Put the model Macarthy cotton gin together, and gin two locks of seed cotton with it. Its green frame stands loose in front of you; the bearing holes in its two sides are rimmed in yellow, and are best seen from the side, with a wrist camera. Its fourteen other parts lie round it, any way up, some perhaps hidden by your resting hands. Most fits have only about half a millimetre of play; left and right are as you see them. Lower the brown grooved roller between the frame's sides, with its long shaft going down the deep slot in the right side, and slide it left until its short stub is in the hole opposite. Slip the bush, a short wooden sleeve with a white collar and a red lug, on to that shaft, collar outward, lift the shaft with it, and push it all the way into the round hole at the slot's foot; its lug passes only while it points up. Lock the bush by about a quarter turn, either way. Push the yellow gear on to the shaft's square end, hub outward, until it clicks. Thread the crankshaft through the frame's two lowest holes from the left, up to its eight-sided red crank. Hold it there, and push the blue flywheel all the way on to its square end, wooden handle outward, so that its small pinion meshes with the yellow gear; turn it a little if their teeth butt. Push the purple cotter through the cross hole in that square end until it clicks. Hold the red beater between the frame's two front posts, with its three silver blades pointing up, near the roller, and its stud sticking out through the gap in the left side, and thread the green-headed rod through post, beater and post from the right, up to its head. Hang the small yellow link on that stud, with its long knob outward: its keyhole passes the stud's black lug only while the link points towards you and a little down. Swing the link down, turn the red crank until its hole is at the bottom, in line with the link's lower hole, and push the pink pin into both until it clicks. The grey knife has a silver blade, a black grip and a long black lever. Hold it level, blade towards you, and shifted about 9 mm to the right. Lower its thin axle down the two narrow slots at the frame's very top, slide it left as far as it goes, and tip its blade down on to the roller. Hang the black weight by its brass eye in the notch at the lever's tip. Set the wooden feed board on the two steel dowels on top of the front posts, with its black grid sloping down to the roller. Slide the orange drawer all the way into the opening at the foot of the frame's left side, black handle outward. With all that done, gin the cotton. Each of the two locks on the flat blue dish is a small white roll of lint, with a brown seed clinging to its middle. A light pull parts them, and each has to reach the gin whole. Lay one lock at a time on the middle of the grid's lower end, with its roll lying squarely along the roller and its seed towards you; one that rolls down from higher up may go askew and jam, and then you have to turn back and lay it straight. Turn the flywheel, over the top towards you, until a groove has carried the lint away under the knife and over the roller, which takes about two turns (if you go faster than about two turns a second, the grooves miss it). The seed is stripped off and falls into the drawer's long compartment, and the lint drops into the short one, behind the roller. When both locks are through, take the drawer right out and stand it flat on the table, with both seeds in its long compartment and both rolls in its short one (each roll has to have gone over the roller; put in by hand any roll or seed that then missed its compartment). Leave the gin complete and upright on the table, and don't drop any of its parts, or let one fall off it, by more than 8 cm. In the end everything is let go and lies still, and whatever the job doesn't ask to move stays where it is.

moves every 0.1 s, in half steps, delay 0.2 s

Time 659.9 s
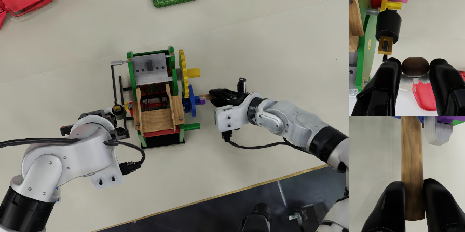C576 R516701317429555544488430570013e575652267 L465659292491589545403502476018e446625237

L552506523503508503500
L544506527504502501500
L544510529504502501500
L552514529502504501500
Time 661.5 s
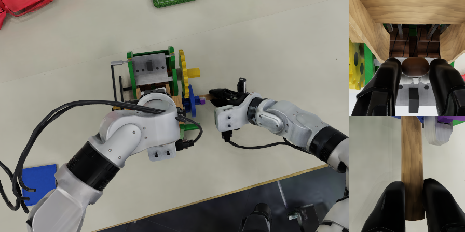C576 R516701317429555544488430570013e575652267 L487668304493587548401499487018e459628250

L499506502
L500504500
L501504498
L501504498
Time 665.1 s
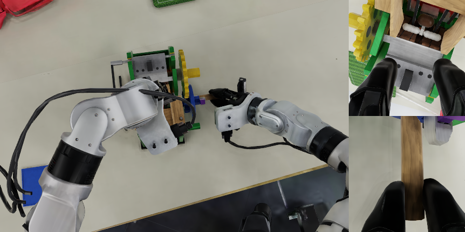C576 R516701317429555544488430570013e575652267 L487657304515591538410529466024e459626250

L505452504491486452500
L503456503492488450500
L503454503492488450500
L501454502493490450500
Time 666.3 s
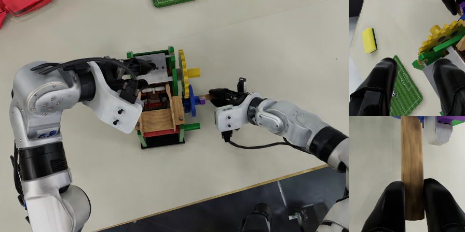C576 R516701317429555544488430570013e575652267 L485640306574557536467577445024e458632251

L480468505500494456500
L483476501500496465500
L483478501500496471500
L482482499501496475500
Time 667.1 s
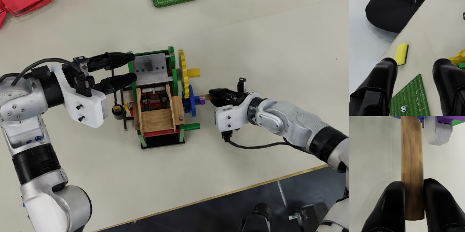C576 R516701317429555544488430570013e575652267 L479636307588526541503581442024e456637251

L501488498
L503490497
L502492499
L502492499
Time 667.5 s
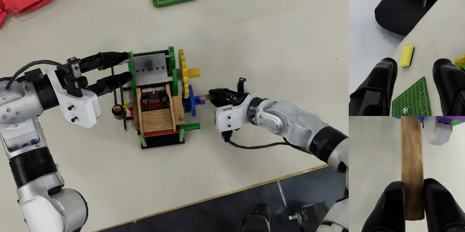C576 R516701317429555544488430570013e575652267 L478635307588522542507581442024e455639250

L502496499
L501494498
L502496499
hold
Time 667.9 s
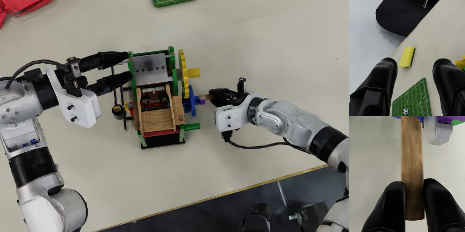C576 R516701317429555544488430570013e575652267 L479634307588521542507582443024e455638250

hold
hold
hold
hold
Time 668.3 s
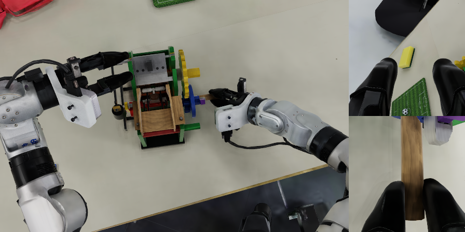C576 R516701317429555544488430570013e575652267 L478634307588521542508581442024e455638250

hold
L485498500500496485500
L468498501499492468500
L456500500496490455500
L452498501497490453500
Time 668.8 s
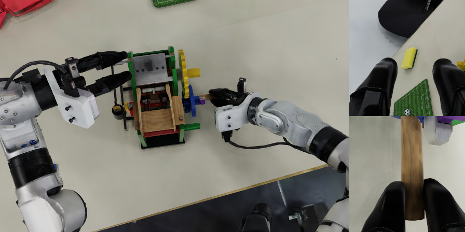C576 R516701317429555544488430570013e575652267 L477634307589517543512581443024e454639250

L444502499497486453500
L438506497499484454500
L433510493498482456500
L437504494501484454500
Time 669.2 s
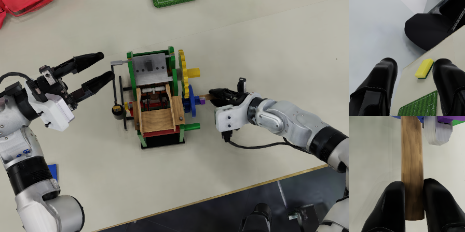C576 R516701317429555544488430570013e575652267 L467636307586492551541571443024e451647247

L431508488498480456500
L425514485498478456500
L427518479497480460500
L427512477499478460500
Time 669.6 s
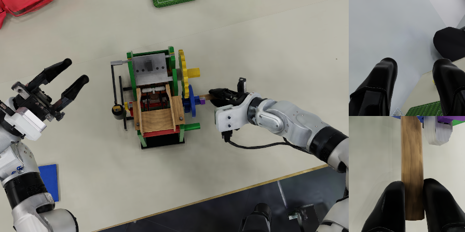C576 R516701317429555544488430570013e575652267 L454639305573471562565557449024e447654241

L447508483499484475500
L448510477498484477500
L443516473495480474500
L449520473494482477500
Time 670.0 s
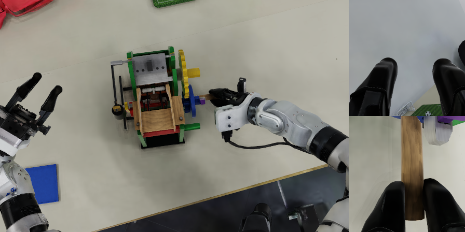C576 R516701317429555544488430570013e575652267 L444640302559459569580543457024e443659233

L451514467492482477500
L447520460488478476500
L458518465489482480500
L473518465487482482500
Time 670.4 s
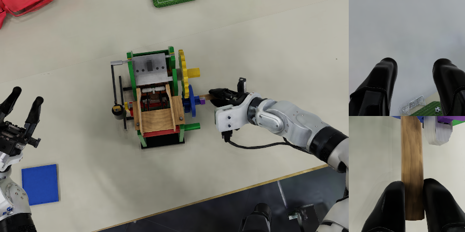C576 R516701317429555544488430570013e575652267 L434646296543457579590527467024e440661224

L470524458480476482500
L487538452470476483500
L508534459468478487500e493454417
L530540467465482492500e496444434
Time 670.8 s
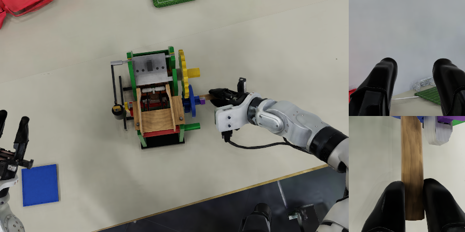C576 R516701317429555544488430570013e575652267 L429651290529463588596515475024e437659212

L547546474464486496500
L560544478464492502500
L560548478466492503500
L549542481474494503500
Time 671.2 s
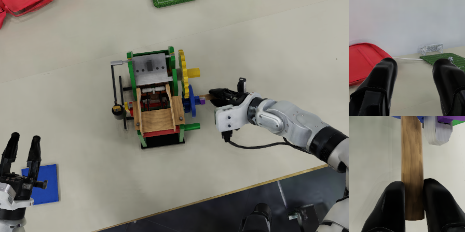C576 R516701317429555544488430570013e575652267 L434662283514487598599503486024e436648200

L550546479474494503500
L551556473470492504500
L551556473470494504500
L548560470472490504500
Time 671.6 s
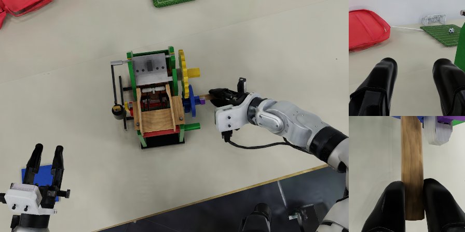C576 R516701317429555544488430570013e575652267 L442669279508504600600502492024e437641199

L545570467469486506500
L540566468471488506500
L532574476472482502500
L525580484475476501500
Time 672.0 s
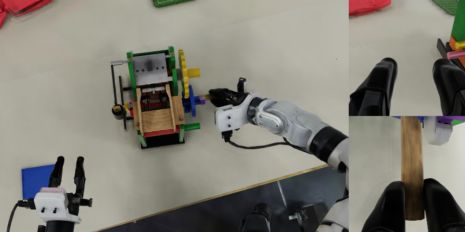C576 R516701317429555544488430570013e575652267 L449679275499519598600502501024e437642199

L520570487479482502500
L529564502482490505500
L534560520487490502500
L544566535488490499500
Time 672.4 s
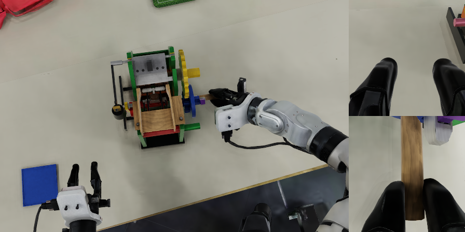C576 R516701317429555544488430570013e575652267 L451688275487528595599500514024e438652197

L524558517486494504500
L529542517490500507500
L532530520493502509500
L540522526496504505500
